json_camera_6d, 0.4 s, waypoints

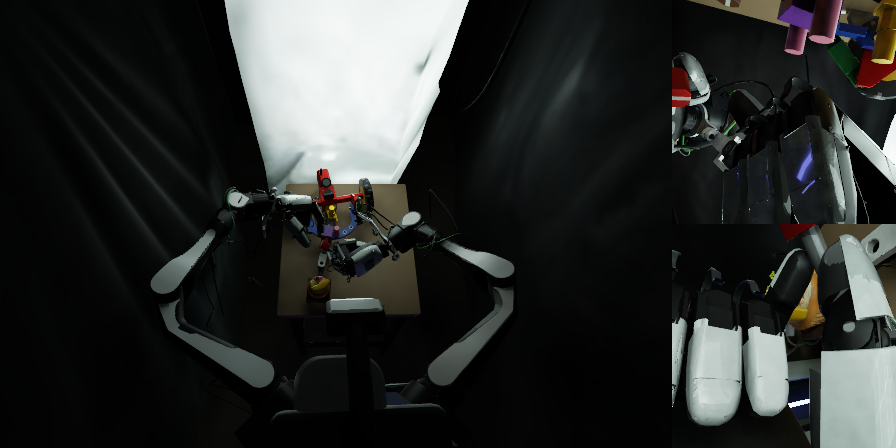R -7 83 1135, -55 32 78, 55 -57 62, 9, tips 49 84 57, 51 50 63, 27 74 -2, 39 71 -18, 48 69 -36. L -59 34 1132, 76 65 -8, 55 -57 62, 45, tips 32 -113 65, 36 -35 74, 25 -74 9, 40 -72 -4, 57 -69 -15. Camera 1163, 1 -49 -87
{"right": {"position": [-0.007, 0.083, 1.135], "rotation": [-0.634, -0.761, -0.137, 0.547, -0.567, 0.616], "gripper": 0.009, "thumb": [0.049, 0.084, 0.057], "index": [0.051, 0.050, 0.063], "middle": [0.027, 0.074, -0.002], "ring": [0.039, 0.071, -0.018], "little": [0.048, 0.069, -0.036]}, "left": {"position": [-0.059, 0.034, 1.132], "rotation": [-0.358, 0.507, 0.784, 0.549, -0.565, 0.616], "gripper": 0.045, "thumb": [0.032, -0.113, 0.065], "index": [0.036, -0.035, 0.074], "middle": [0.025, -0.074, 0.009], "ring": [0.040, -0.072, -0.004], "little": [0.057, -0.069, -0.015]}}

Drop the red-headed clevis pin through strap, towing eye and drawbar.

{"right": {"position": [-0.007, 0.083, 1.135], "rotation": [-0.634, -0.761, -0.138, 0.547, -0.567, 0.616], "gripper": 0.000, "thumb": [0.049, 0.085, 0.058], "index": [0.051, 0.050, 0.064], "middle": [0.027, 0.074, -0.002], "ring": [0.039, 0.071, -0.018], "little": [0.048, 0.069, -0.036]}, "left": {"position": [-0.029, 0.064, 1.127], "rotation": [-0.361, 0.427, 0.829, 0.539, -0.630, 0.559], "gripper": 0.042, "thumb": [0.032, -0.114, 0.065], "index": [0.036, -0.035, 0.074], "middle": [0.025, -0.074, 0.009], "ring": [0.040, -0.072, -0.004], "little": [0.057, -0.069, -0.015]}}
